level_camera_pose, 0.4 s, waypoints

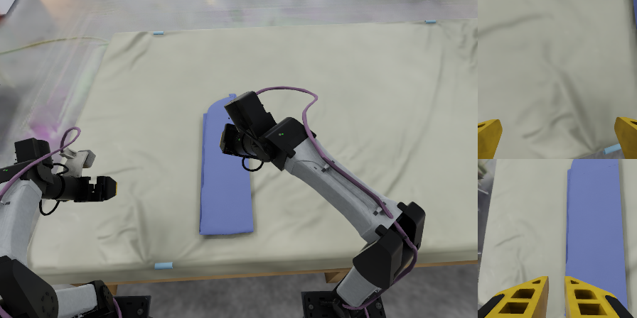R -27 591 444, -40 73 56, 90 44 7, 13. L -394 705 370, 25 88 40, 97 -24 -8, 94. Camera 871, -1 83 55, 100 1 0
R493648361460573556590544507013 L401676343525588540597476492094

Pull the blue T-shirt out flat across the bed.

R477674355491581558600509502029 L401676343525588540597476491094
